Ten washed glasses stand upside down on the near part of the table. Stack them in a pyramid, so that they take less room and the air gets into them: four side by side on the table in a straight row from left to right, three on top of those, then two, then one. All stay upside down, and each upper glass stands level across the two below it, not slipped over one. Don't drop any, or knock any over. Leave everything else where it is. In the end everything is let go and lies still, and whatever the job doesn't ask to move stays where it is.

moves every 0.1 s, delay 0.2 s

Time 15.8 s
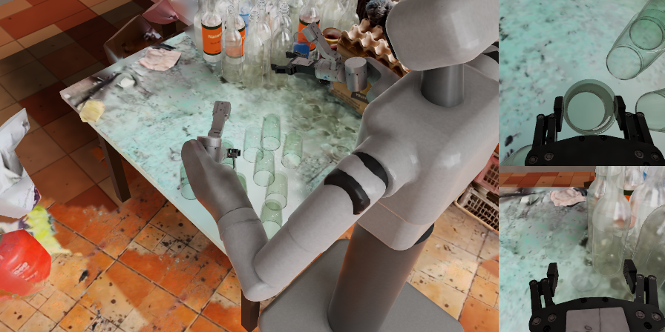C549 R527744566424528559562502579072e633737472 L488767496515571569598499480053e508726377

L508498504500512501490
L504498503500509501490
L502499503500506501490
L504499503501507500490
L505499503501507500490
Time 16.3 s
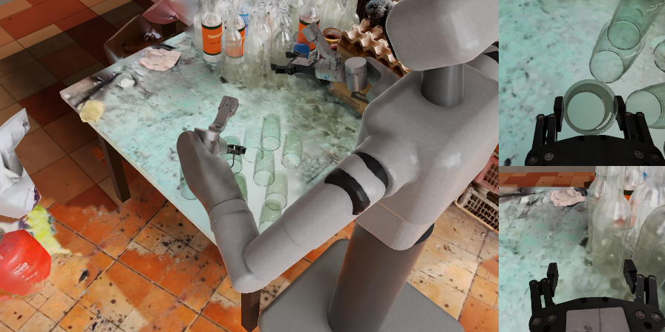C549 R527744566424528559562502579072e633737472 L492767498524571566594500466053e503723380

L502499503500506501490
L503499503500504501490
L504499504500503500490
L503499503
L501498502
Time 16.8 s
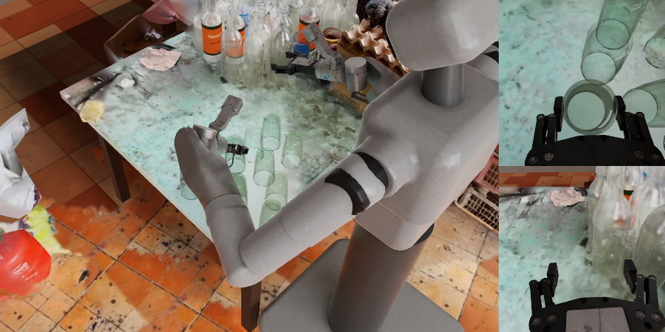C549 R527744566424528559562502579072e633737472 L495767499531571563590499457053e501722382

L499498501
L499498501
L499498501
L499498501
L499498501
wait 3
L500502501
L501505502
L501505502
L501506501
